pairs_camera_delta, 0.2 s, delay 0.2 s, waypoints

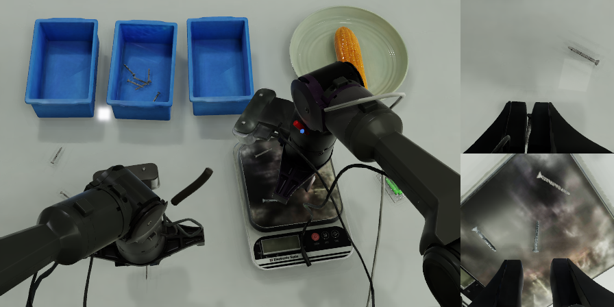R 97 23 855, -4 42 91, 49 -78 38, 18. L -114 139 830, -3 41 91, 99 -10 8, 2. Camera 856, 4 -42 -91

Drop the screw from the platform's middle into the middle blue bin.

R: position x=-2 y=+15 z=+27 rotation rx=-0.3 ry=+3.3 rz=+7.4 grip=+1 | L: position x=+0 y=-91 z=-12 rotation rx=+5.4 ry=+5.7 rz=+4.8 grip=-2
